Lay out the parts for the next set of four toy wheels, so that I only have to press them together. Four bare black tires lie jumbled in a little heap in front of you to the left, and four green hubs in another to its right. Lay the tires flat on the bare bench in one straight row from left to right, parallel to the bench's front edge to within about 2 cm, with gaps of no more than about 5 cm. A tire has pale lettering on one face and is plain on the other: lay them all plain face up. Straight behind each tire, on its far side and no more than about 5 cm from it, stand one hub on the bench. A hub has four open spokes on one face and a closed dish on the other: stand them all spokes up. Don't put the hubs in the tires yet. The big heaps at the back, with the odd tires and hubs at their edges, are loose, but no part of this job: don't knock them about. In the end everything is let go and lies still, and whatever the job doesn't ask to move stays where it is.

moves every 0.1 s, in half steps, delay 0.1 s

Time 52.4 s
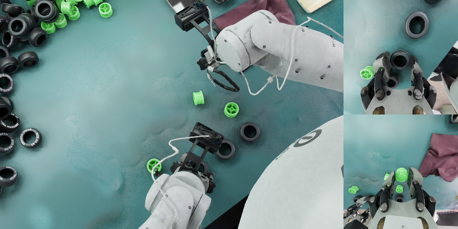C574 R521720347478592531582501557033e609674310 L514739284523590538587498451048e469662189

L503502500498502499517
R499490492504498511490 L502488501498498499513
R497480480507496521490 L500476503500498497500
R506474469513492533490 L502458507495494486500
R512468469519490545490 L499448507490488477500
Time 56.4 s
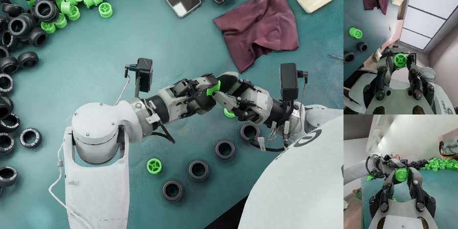C574 R519684317412462530514539591035e642670276 L521688317584526547508407536032e473667209

R512502501501500498511 L490498497502502501504
R522504504501500496500 L477498497
R535518510499500482500 L462508491510506510500
R542530515498498473500 L454518485517512518500
R533528510497498458500 L461528482523520526500
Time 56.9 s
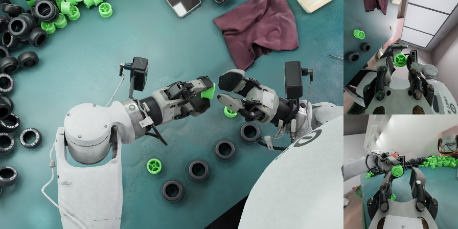C574 R523687317409470530517538591048e647667276 L517689316585527545514406530032e471666210

R518524509496498444500 L475530483530528533500
R514516505495494435500 L480538480536532538490e457472513
R514520508493494427500 L482542478539534541490e459470507
R513518510495494425500 L481554473538534542490
R509516507495494428500 L485554473541536542490
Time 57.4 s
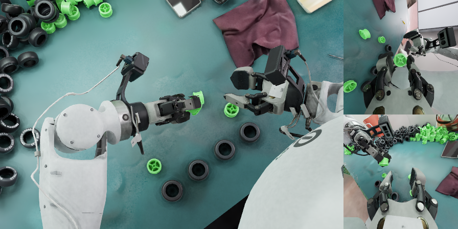C574 R528697320408529527535528589048e657658283 L511698311584543532548413490032e463661211

R506514512495494428500 L488558473542536540490
R500514513496492426500 L492556471542536540490
R497514518497494432500e384566585 L495558471541534539490e490492480
R492510517496496439500e374554585 L499558469539534538490e495496474
R491508515497496458500e401528573 L499558469536534535490
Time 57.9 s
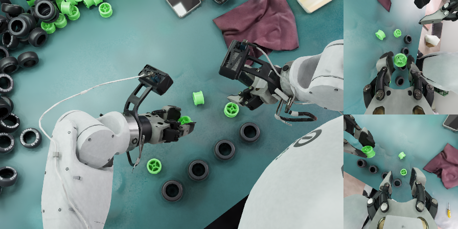C574 R532705322446582520544507590048e644666299 L507713305573563528565450442032e461659208

R488506516501496476500 L500556470536532533490
R497506510500498487500 L501552473532530530490
R495500504e493488532 L501546476529526528490
Re503480535 L501536483523520520490e485484483
R505500506 L502530484515516514490e471476492
